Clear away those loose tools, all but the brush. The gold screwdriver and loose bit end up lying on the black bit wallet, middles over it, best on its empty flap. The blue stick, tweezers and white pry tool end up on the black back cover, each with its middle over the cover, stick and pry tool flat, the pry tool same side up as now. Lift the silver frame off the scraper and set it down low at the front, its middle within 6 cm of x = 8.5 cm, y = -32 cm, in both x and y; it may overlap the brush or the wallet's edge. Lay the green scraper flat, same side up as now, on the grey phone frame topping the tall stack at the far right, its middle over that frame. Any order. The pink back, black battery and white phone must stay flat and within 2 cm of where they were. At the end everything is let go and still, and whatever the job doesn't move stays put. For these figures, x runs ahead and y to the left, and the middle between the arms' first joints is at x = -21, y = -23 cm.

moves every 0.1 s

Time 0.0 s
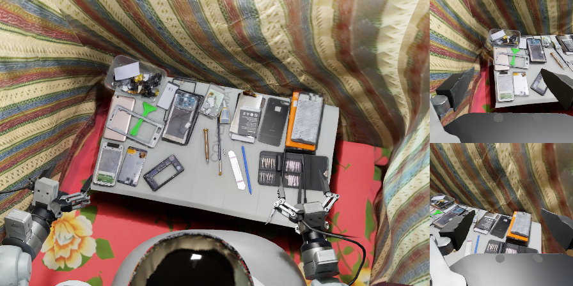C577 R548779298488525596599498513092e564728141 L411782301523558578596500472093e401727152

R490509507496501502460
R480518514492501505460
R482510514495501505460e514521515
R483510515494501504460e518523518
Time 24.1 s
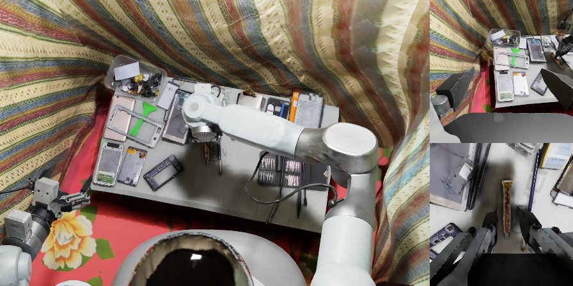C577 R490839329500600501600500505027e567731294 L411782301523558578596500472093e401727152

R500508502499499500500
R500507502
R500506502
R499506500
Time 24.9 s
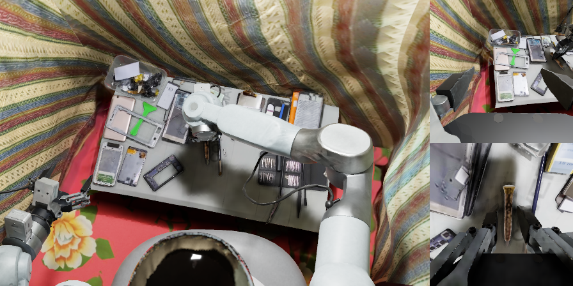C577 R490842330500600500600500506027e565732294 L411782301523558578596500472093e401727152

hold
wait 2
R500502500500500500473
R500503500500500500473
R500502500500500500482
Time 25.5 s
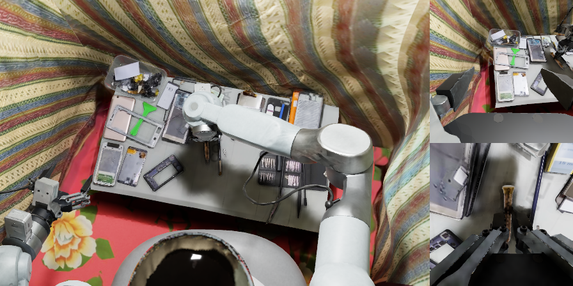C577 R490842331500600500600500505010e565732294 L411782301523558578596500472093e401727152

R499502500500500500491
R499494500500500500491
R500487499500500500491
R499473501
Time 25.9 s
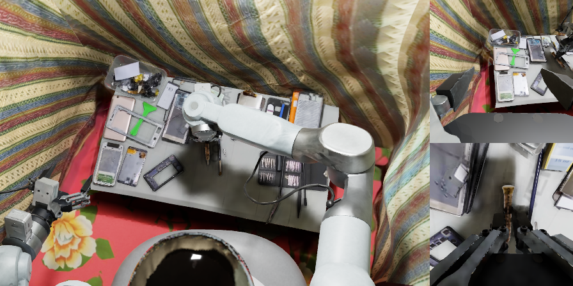C577 R490839330500600499600500505010e566731294 L411782301523558578596500472093e401727152

R498464502
R496460503
R497461501
R497476502
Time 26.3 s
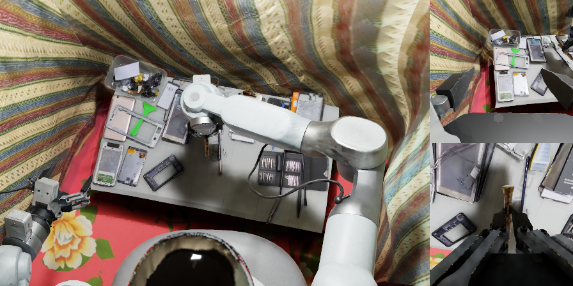C577 R490826330500600499600500505010e569725296 L411782301523558578596500472093e401727152

R498491502
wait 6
Re500498501
R503500501502498500491e502493502
R508502502503496499491e505486504
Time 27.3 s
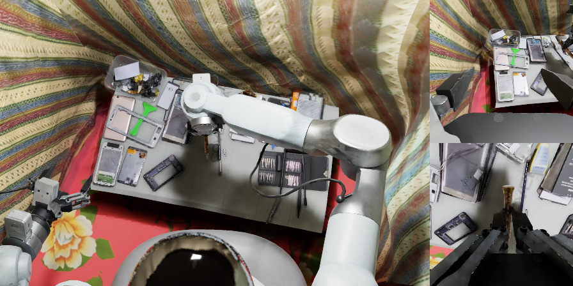C577 R490825331500600501600500507010e571722297 L411782301523558578596500472093e401727152

R515504502503495498491e507478506
R521506503504495498491e509472506
R530507503505494498491e512466506
R538508500504493497491e514461505
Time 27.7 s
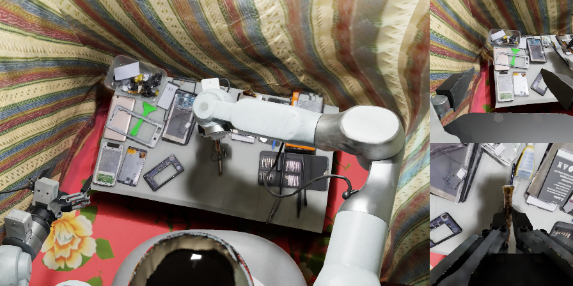C577 R499827332501600507599498515010e574710299 L411782301523558578596500472093e401727152

R547508498503494497491e514458503
R555507496502495497491e515455500
R564505492501496496491e515453498
R569503488499497497491e514452495
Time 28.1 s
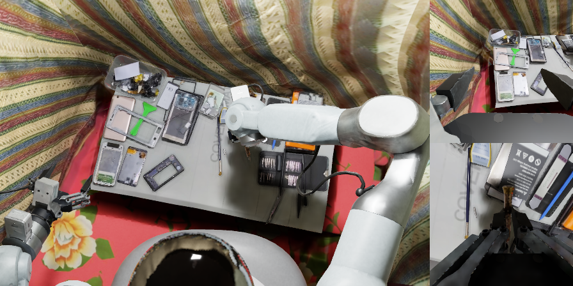C577 R521830329503600509598495521010e580692298 L411782301523558578596500472093e401727152

R572500484498499498491e515453492
R575496482498501498491e515455489
R571493477497502499491e513457487
R566490473497504499491e512461485
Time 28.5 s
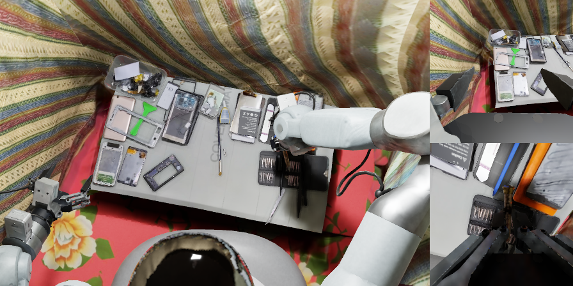C577 R549828321503600506598496520010e586675294 L411782301523558578596500472093e401727152

R560488472497505500491e512465484
R551488472496505502491e510469484
R543488474497505502491e508474485
R533489478498505501491e507480487
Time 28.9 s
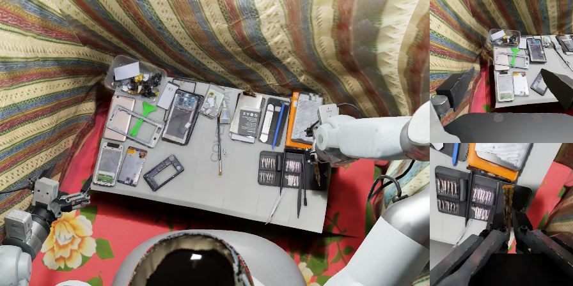C577 R566824312501600502599499514010e590663288 L411782301523558578596500472093e401727152

R522492482498504501491e505486490
R512495490e503491494
R506498496e501496497
hold
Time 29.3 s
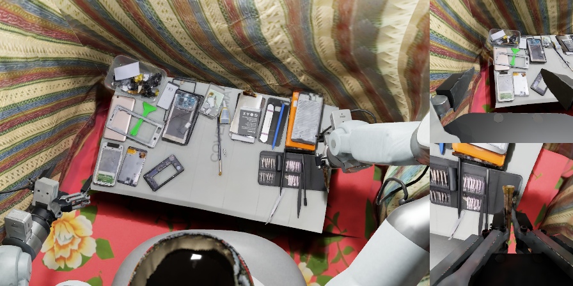C577 R572822307500600500599500510010e591660286 L411782301523558578596500472093e401727152

hold
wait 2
R501514501
R501530501
R501531500
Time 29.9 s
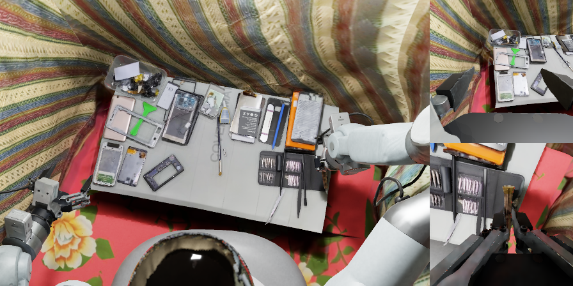C577 R573829306500600500600500510010e591666288 L411782301523558578596500472093e401727152

R500527501
R499524503e502524506
R500520502e504520503
R501516502
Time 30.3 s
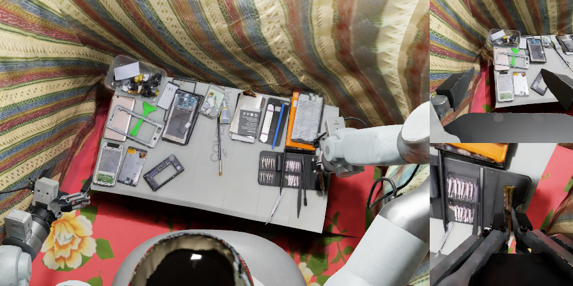C577 R572837306500600500599500510010e591674291 L411782301523558578596500472093e401727152

R501514502
R500509502
R499506502
R499505502
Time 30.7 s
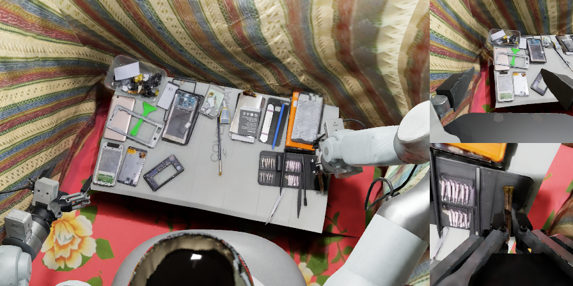C577 R573840307500600500599500510010e591677291 L411782301523558578596500472093e401727152

R500503501500500501514
R500501502501500501509
R501501502501501500506
hold
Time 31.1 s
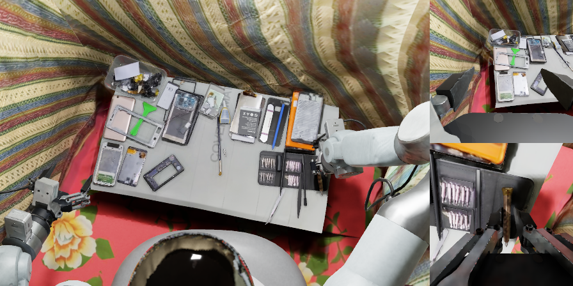C577 R573841307499600501600501510018e591678291 L411782301523558578596500472093e401727152

hold
hold
R500492500
R500484500
R500488501
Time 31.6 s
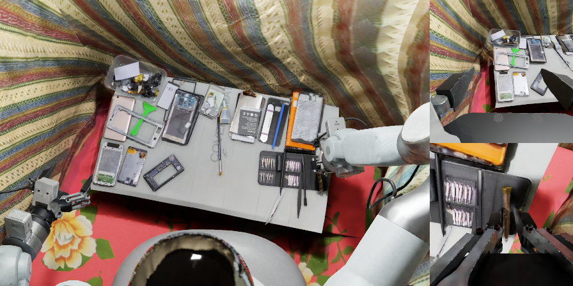C577 R573838307499600501600501510018e592675291 L411782301523558578596500472093e401727152

R500496499
R500499498
hold
hold
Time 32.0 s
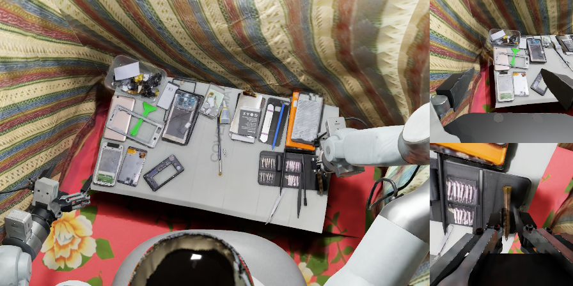C577 R572837307499600501600501510018e592674290 L411782301523558578596500472093e401727152

hold
R496488496500503500500
R491476493501506500500
R480479487503510500506
R472488480504513500506
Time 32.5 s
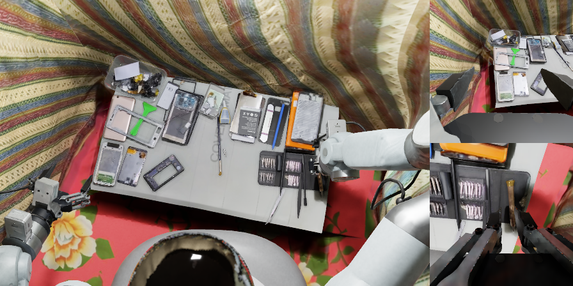C577 R570831305501600504600499500019e593669288 L411782301523558578596500472093e401727152

R471493477502511501505e518507489
R471496478502511501500e522515488
R469499478503513501500
R470500477502511501500
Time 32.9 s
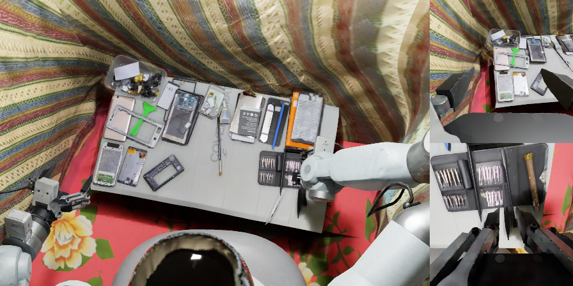C577 R559829297502600508598499481024e599674285 L411782301523558578596500472093e401727152

R471501477503511500500e512528496
R472502478503511500500e514534495
R471503476501511501500
R481502487501506501500
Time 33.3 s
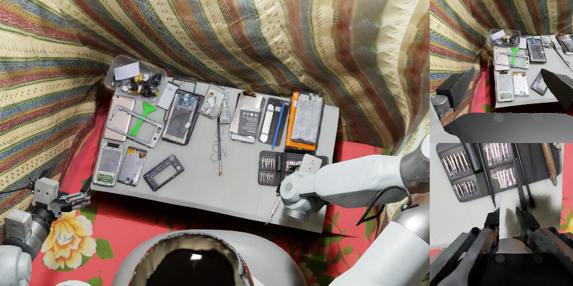C577 R549830289505599512593499463024e602685284 L411782301523558578596500472093e401727152

R486506491501503501500e507525495
R490509493501504500500e510530493
R490510491500505500500
R491508496501503500500
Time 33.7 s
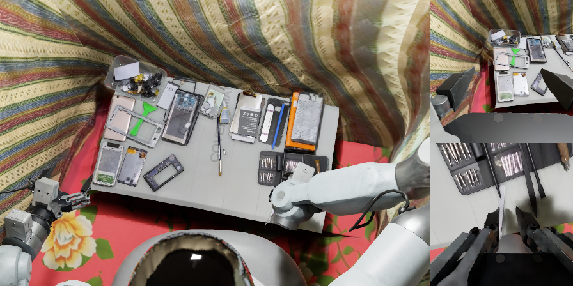C577 R545833285506599513591500458024e604694283 L411782301523558578596500472093e401727152

R493507497501502500500e506521493
R495506497500502500500e510523488
R495506496500503500500
R495505499501502500500
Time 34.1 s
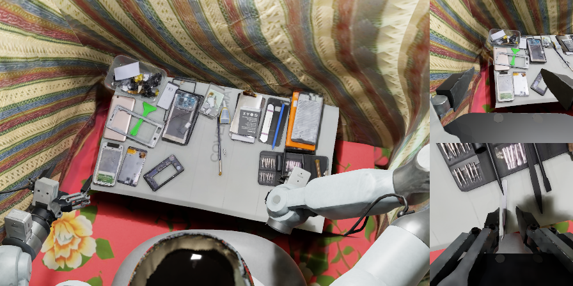C577 R543835284507599513590500456024e606701281 L411782301523558578596500472093e401727152

R495505498501502500500e505518492
R496504499e509519488
R498502499
hold
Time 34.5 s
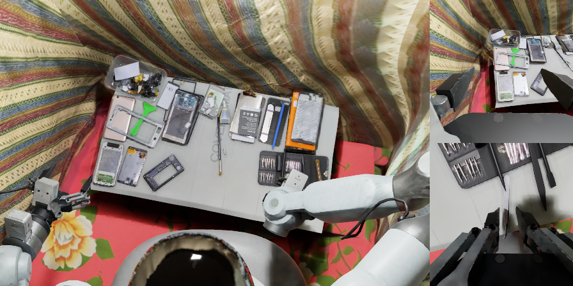C577 R541836283507599514589500455024e607706278 L411782301523558578596500472093e401727152

R500501502
hold
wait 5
R500503500500500498500
R500506499500501497500
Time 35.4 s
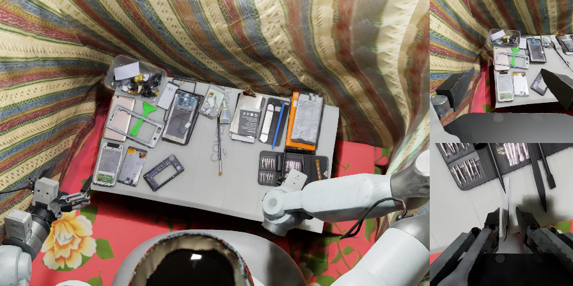C577 R542837284509599514589498454024e606707279 L411782301523558578596500472093e401727152

R499507499500501496500e494516502
R500507498499501496500e495518499
R498508498499501497500
R499507500500501496500
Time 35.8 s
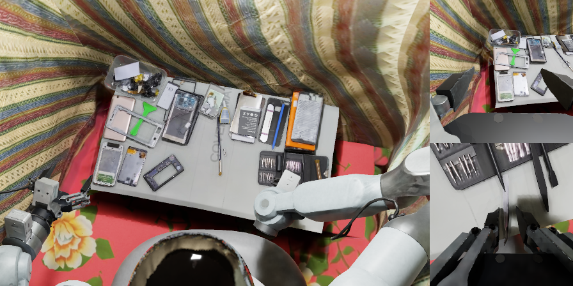C577 R542839283514598513588494453024e604712280 L411782301523558578596500472093e401727152

R499505500500500497500
R499504500e502512494
R500504500e506513490
R501505498
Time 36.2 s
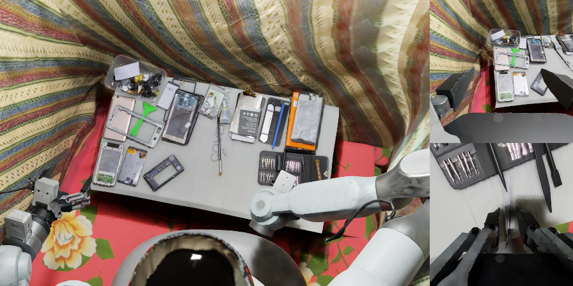C577 R541841283516598513588492453024e603716279 L411782301523558578596500472093e401727152

R500505499
R500500500
hold
R500499500
hold
R500501499500500500476
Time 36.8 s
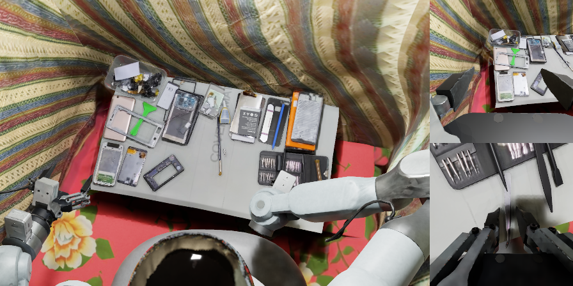C577 R541842283516598513588492453019e603717279 L411782301523558578596500472093e401727152

R500503500500500500476
R500503500500500500485
R500502500500500500494
R502500498500500500494
R504499496500500500494
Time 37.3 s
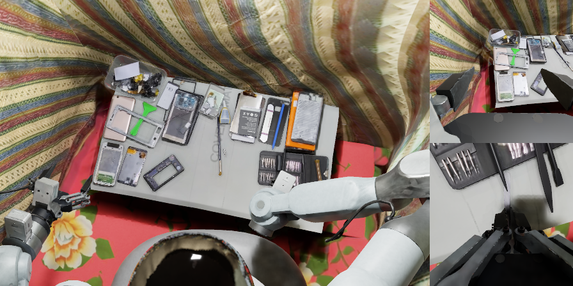C577 R541842283516598513588492453007e603717279 L411782301523558578596500472093e401727152

R505497494e509503490
R505496494e510503488
R501491494
R500486497
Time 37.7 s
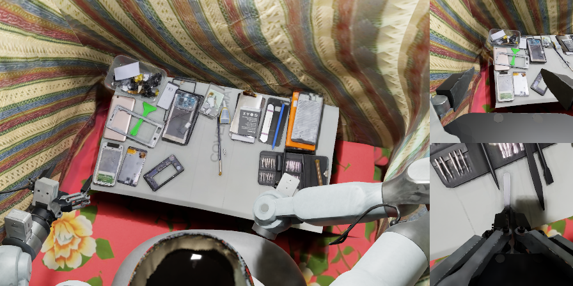C577 R543840281517598513588491453007e606716276 L411782301523558578596500472093e401727152

R500476501500497501494
R499469503500494500494
R499480502500495500494
R498493500
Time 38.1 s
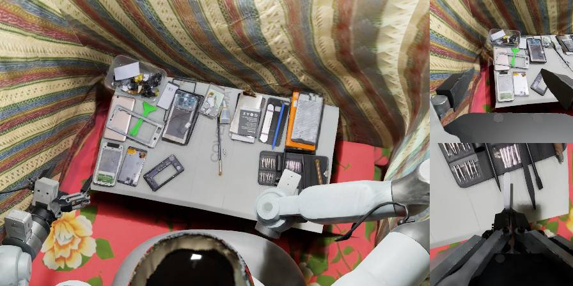C577 R543831282516598514590491458007e608711276 L411782301523558578596500472093e401727152

R501499498
hold
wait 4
R494500514498500496494
R488499527497500492494
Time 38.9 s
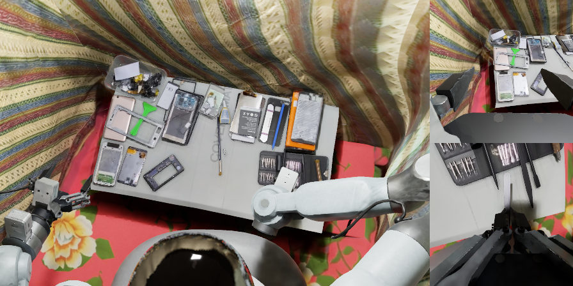C577 R543831281519598511590487458007e607711277 L411782301523558578596500472093e401727152

R486499533499500493494
R492500532500500496494
R496501536500499497494
R497500539500499498494e485491514
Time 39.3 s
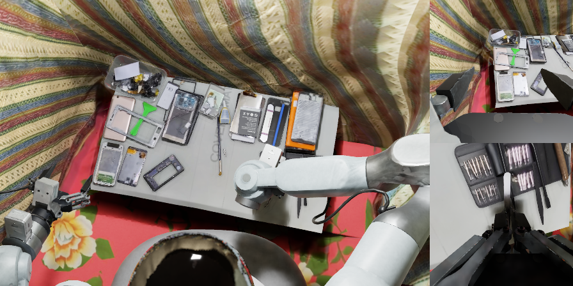C577 R539831296525596509590480460007e597712286 L411782301523558578596500472093e401727152

R498499539501498499494e490490510
R501499541501498500494
R501500537501498501494
R502500539502498502494
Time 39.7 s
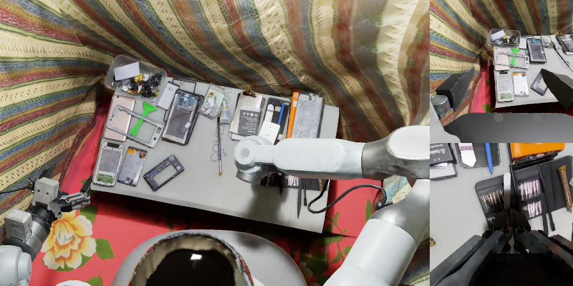C577 R539831311524596511592481464007e595709288 L411782301523558578596500472093e401727152

R502500538501498502494
R503499537501499502494
R503499538502498502494
R504500538502498503494e503505497
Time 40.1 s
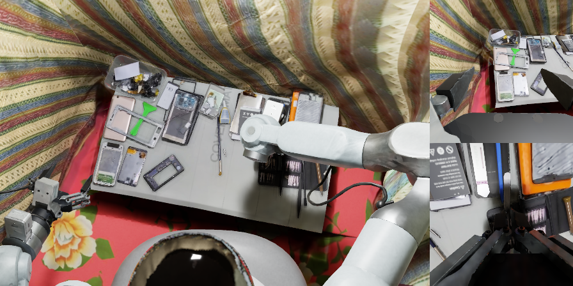C577 R539831325520597513594485468007e594708289 L411782301523558578596500472093e401727152

R504500537502498503494e504508495
R505505535501499503494
R504508534501498503494
R504507528501499502494
